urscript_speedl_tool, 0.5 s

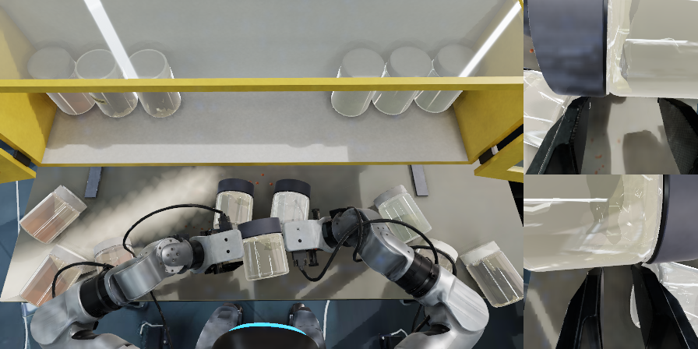R 50 688 162, -65 76 4, -12 -15 98, 18. L -50 693 151, 64 73 25, 20 15 -97, 48. Camera 805, 0 91 41, 100 0 0

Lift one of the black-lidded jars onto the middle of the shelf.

speedl(in_tool([0.074, 0.133, -0.090, -0.55, -0.06, -0.46]), a=5) # right
rq_move(200) # right
speedl(in_tool([0.084, -0.137, -0.072, 0.48, 0.07, 0.52]), a=5) # left
rq_move(104) # left
